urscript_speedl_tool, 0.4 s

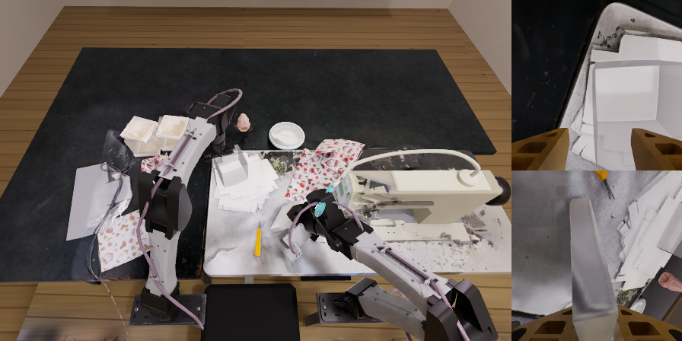R 129 792 329, -42 77 48, -64 -63 44, 17. L -121 739 526, -9 97 22, 92 0 39, 40. Camera 889, 1 85 53, 100 -1 0

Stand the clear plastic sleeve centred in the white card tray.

speedl(in_tool([-0.002, -0.001, -0.001, 0.00, 0.00, 0.00]), a=5) # right
rq_move(214) # right
speedl(in_tool([-0.001, -0.001, 0.001, 0.00, 0.00, 0.01]), a=5) # left
rq_move(145) # left
